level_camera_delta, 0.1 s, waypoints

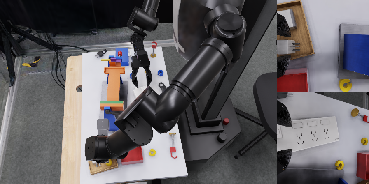R 19 1102 733, 10 83 -55, -98 0 -18, 46. L -144 1145 380, 0 97 26, 100 0 3, 37. Camera 1192, 0 85 53, 100 0 0

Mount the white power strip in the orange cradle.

R515522462485486496535 L500462499499500501501
